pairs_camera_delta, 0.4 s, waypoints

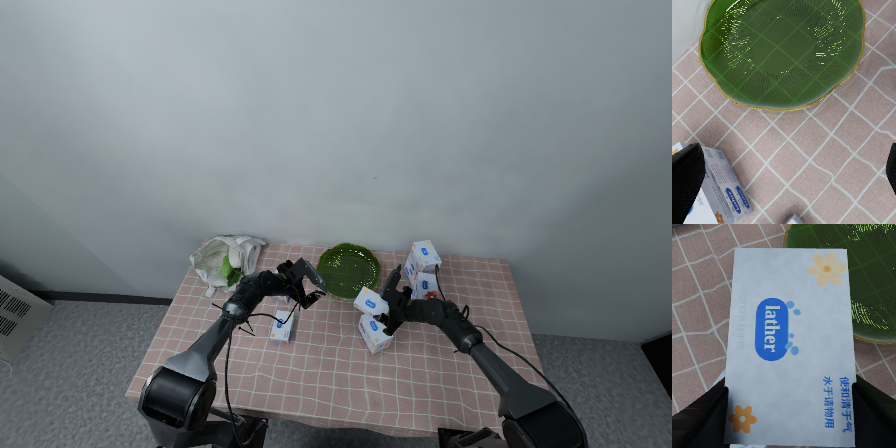R 137 251 826, -45 24 86, 51 -72 47, 56. L -90 183 848, 41 19 89, 60 68 -42, 99. Camera 962, 1 -65 -76

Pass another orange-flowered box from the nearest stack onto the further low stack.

R: position x=-6 y=-28 z=+7 rotation rx=+2.9 ry=-7.7 rz=-9.2 grip=-40 | L: position x=+49 y=-6 z=-32 rotation rx=+3.0 ry=+7.1 rz=+11.4 grip=+1
